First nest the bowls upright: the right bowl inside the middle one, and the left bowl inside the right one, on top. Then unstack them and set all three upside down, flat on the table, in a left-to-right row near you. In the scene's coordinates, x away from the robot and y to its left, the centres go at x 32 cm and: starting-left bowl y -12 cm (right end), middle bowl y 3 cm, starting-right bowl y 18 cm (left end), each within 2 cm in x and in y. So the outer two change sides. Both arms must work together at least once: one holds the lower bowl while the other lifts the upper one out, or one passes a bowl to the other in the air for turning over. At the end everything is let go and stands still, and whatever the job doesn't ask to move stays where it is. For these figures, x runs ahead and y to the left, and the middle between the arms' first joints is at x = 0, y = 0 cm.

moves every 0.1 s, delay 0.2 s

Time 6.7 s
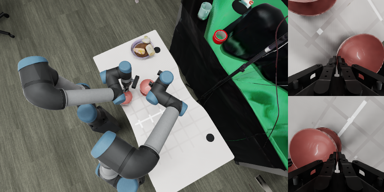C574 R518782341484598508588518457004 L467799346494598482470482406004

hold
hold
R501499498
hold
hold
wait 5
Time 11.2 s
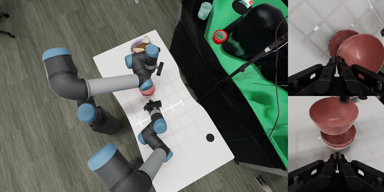C574 R511786321485571569598500521001 L508777360494598482471481406004

hold
hold
L498499499
L498499499
L498499499
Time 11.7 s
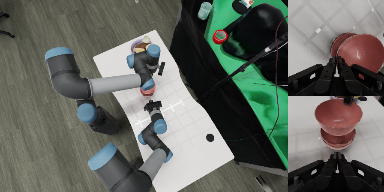C574 R511786320485571569598500521001 L510778360494598482471482406004

L498499499
L498499499
L498500500
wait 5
L499511500503499500496
L499521500506499499496
L499531500507499499496
L500537500508499498496
L500535500506499499496
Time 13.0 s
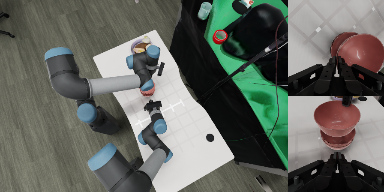C574 R511786320485571569598500521001 L509780360495599485472484405004

L500532500504499499496
L501523500
L501515500
L501509500
L501505500
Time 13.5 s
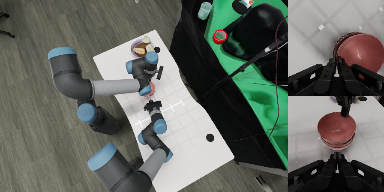C574 R511786320485571569598500521001 L509789360496599490472489405004

L501503500500500500523
L501502500500500500523
L501501500500500500523
L500501500500500500523
L500487501500501500511
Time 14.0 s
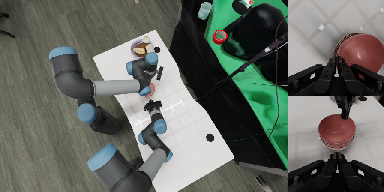C574 R511786320485571569598500521001 L509790360496599490472489404016

L501474503
L501465504499502500500
L502458505499503499500
L502465504
L501474503
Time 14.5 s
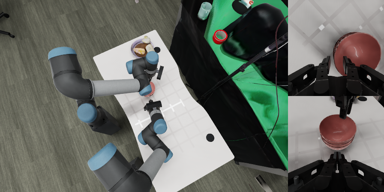C574 R511786321485571569598500521001 L509786360495599490471489405027

L501483502
L501489502
L501492501
L501494501
L501495501
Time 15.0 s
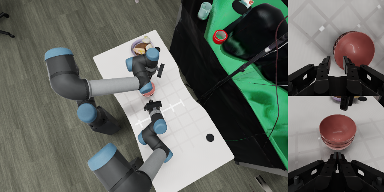C574 R511786321485571569598500521001 L509781361496599489470488405027

L501496501
L500498501
hold
hold
hold
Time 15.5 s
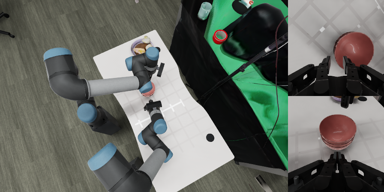C574 R511786321485571569598500521001 L509779361496599489470489405027

hold
R499509508 L500511500498500501500
R497518516501500501499 L501521500496499502500
R496524523 L501530500495499503500
R496527526 L500536499494500503500
R497522521 L500535498496500503500
R498515514 L498532498497500502500
R499509508 L498524498
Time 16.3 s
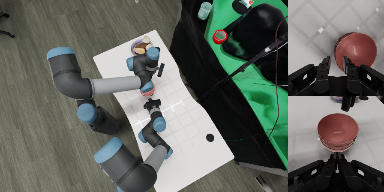C574 R510791326485570570598500521001 L510785361495599485470484406027

R499505504 L498516498
R500502502 L498511498
L498507499
L498505499
L498505499
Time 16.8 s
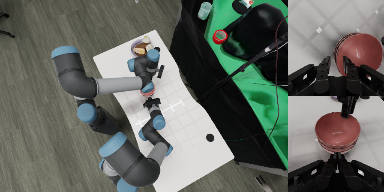C574 R510793328485570570598500521001 L510790361494599484470483406027

L499504499500500501473
L499503499500500501473
L500501500500500500473
L500500500
L500500500500500500487
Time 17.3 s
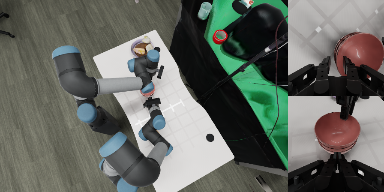C574 R510794328485570570598500521001 L509791361494598484471482406013

hold
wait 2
R499500503
R498499506499500500499
R497499509
R496499510498500500499
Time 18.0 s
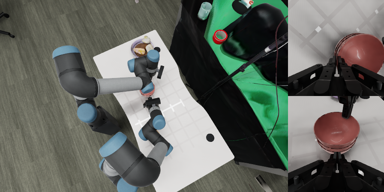C574 R510793328485570570598500521001 L509791361494598484471482406004

R497500508
R498500506
R499501503 L501492500
R499501502 L501485500
L501470500
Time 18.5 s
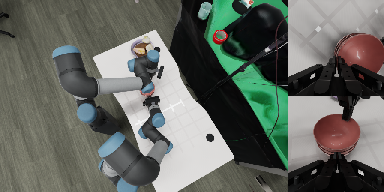C574 R509793330485571569598501521001 L509791361493598484471483406004

L501457500
L502436498499500497496
L504420496498500494496
R502494491 L508416487495500484496
R504487481 L512417479492500475496
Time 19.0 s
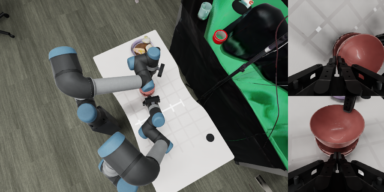C574 R509793331485571569598501521001 L509780361494598483471482406004

R514473467497499507540 L516434473490500467496
R522461456495498514540 L518451469488500462496
R532456457491496525540 L519466467487500460496
R528462466492497524540 L514479474490500469496
R533461472490496531540 L513484473490500469496
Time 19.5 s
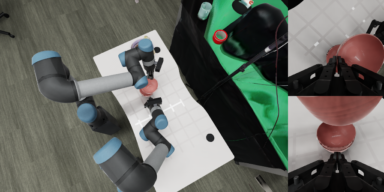C574 R513787323479572566597508522015 L514760354522594474466482408004

R526468481492497526529 L508490481493500478496
R532466482490496532519 L510491479492500475496
R526472486492497525519 L507493484494500481496
R533467484489496532506 L509492480493500476496
R539463482487495538500 L511491476491500472496
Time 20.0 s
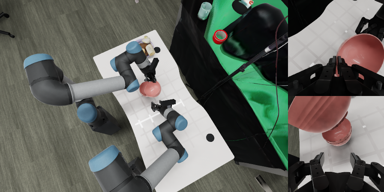C574 R522778316455569557589539524059 L518757347547581466461484409004

R546457480484495546500 L513490472489500467496
R552452478483494551500 L514490468488500463496
R555449476481494555500 L514489466487500461496
R559446475480493558500 L513489465487500460496
R562443474480493560500 L512488464487501459496
